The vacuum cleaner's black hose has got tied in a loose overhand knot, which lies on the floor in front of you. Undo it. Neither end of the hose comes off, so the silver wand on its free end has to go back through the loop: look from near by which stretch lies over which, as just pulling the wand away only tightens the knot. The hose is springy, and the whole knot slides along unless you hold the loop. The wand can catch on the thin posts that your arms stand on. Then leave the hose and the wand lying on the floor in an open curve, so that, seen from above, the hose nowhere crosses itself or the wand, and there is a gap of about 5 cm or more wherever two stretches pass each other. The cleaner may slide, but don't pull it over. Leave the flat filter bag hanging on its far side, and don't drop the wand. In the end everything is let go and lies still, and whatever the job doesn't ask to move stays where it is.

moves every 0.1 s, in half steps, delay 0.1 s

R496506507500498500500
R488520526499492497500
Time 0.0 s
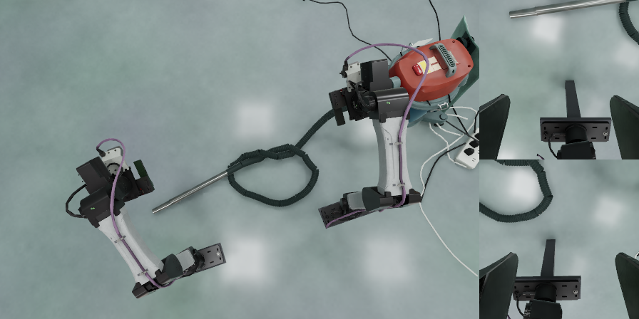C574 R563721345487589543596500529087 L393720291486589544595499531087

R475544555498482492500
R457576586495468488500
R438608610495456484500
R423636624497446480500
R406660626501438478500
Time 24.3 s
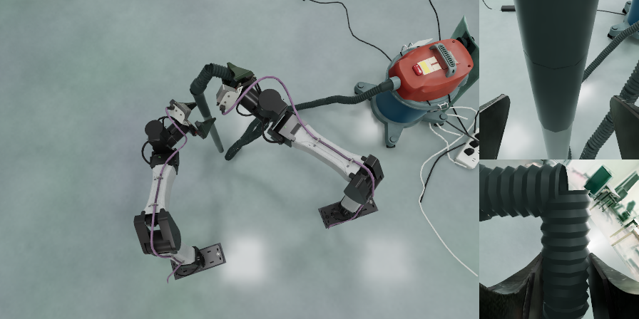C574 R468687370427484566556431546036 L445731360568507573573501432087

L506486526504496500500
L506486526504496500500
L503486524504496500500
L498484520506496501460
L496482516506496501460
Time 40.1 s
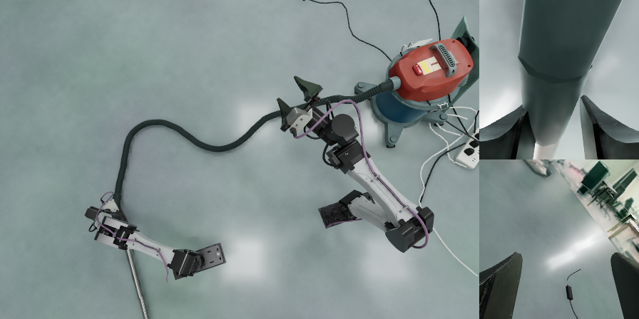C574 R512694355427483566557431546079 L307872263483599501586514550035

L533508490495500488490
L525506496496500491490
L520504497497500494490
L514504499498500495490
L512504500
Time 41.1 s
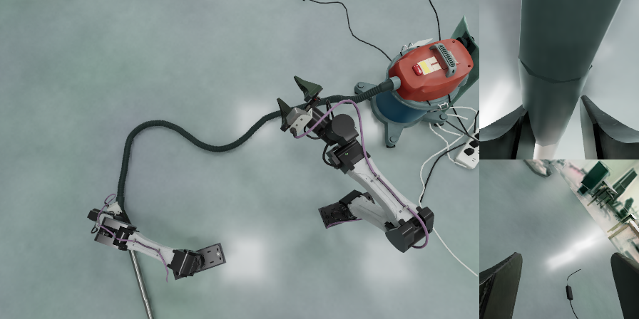C574 R512694355427483566557431546079 L311874260489599498586510550035

hold
L497498501500500500528
L497498501500500500528
L497498501500500500524
L494498503
L494498503
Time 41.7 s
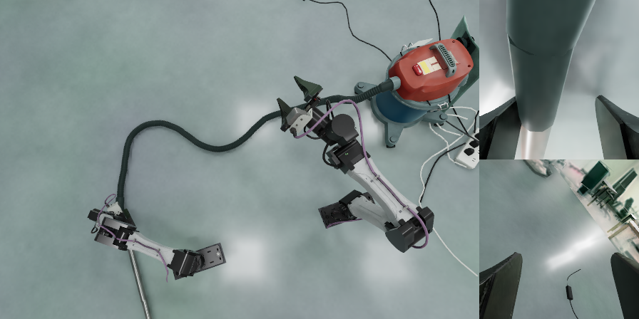C574 R512694355427483566557431546079 L312874260490599498586510550062

L494498503
L494498503
L498458504
L502418505
L506378506
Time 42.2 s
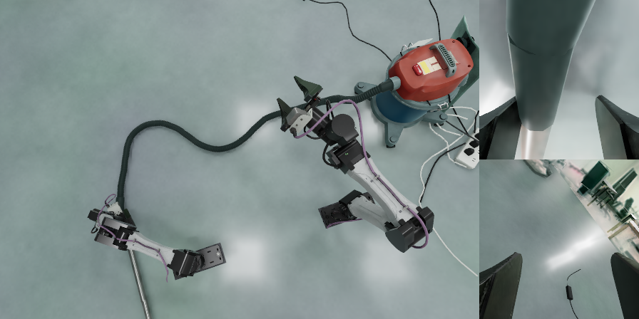C574 R512694355427483566557431546079 L314873259492600497586509550062

L485342515503500511500
L462362523507500517500
L468364521507500517500
L490370515505500512500
L517364507502502508500
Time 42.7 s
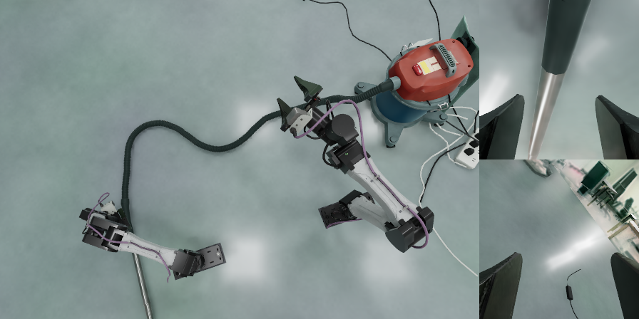C574 R512694355427483566557431546079 L316854259493600497586508551062

L514350508502502508500
L515340506503502511505
L521342503503502511505
L521386500502502508500
L510430503502502505500
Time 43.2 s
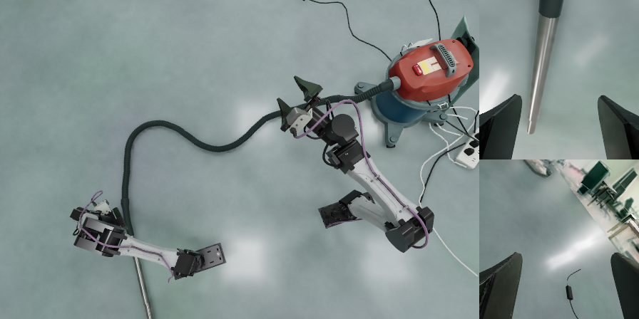C574 R512694355427483566557431546079 L322830258491600497585509551066

L502466505
L507480504
L504480505
L502480505
L498478508
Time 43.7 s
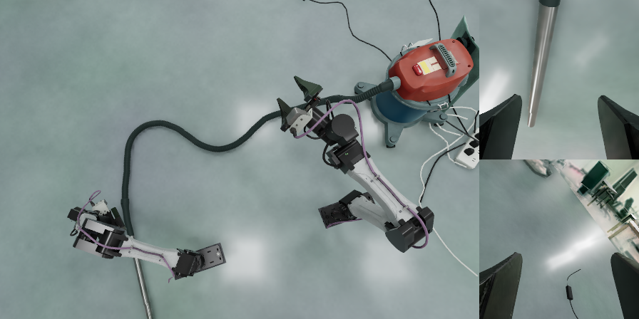C574 R512694355427483566557431546079 L323826257492600497586509551066

L492476507503500506500
L490478506503500506500
L492488502
L496500500
L500506500
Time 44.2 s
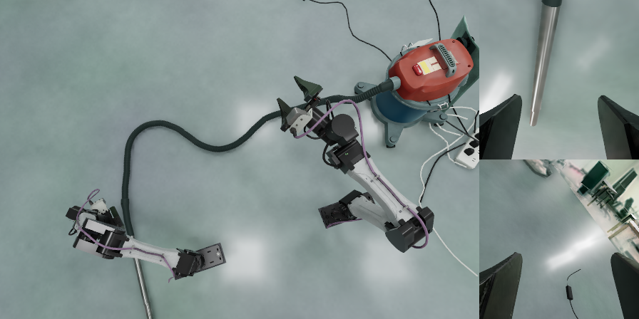C574 R512694355427483566557431546079 L323823258489599498586510550066

L500506500
L500506500
L500506500
L498506499
L497504501
L497504501
L497504501
L497504501
L498504499
L498504499
L498504499
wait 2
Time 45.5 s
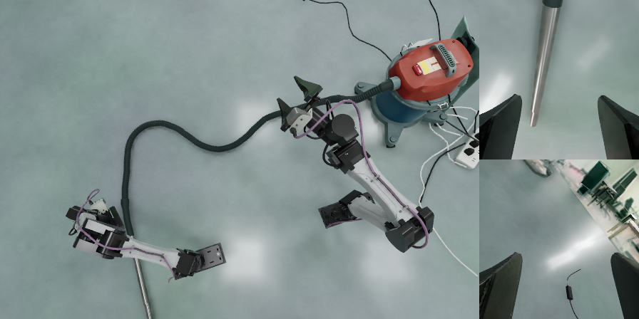C574 R512694355427483566557431546079 L323823258489599498586511551066

hold
hold
hold
hold
hold
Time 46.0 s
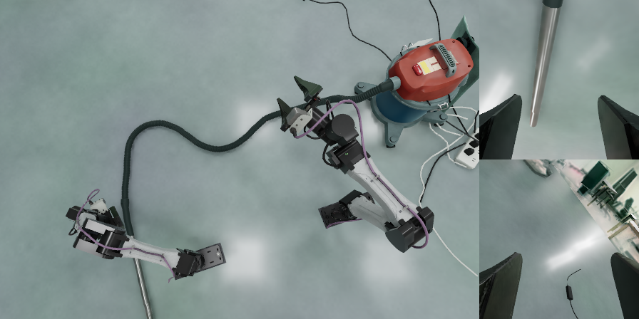C574 R512694355427483566557431546079 L322823258489599498586511551066

done
